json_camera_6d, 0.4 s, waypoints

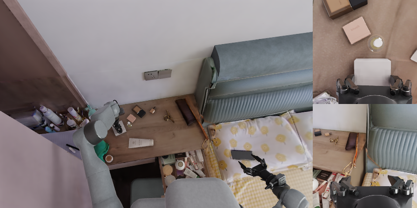R 508 311 1141, -34 -38 86, 91 -38 19, 89. L -265 170 1417, 2 45 89, 43 80 -41, 80. Camera 1361, -1 -46 -89
{"right": {"position": [0.508, 0.311, 1.141], "rotation": [-0.253, -0.846, -0.469, 0.906, -0.377, 0.192], "gripper": 0.089}, "left": {"position": [-0.265, 0.170, 1.417], "rotation": [0.901, -0.393, 0.181, 0.433, 0.801, -0.413], "gripper": 0.080}}

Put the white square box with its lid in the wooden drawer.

{"right": {"position": [0.508, 0.311, 1.141], "rotation": [-0.253, -0.846, -0.469, 0.906, -0.377, 0.192], "gripper": 0.089}, "left": {"position": [-0.263, 0.169, 1.418], "rotation": [0.901, -0.396, 0.175, 0.433, 0.800, -0.415], "gripper": 0.074}}
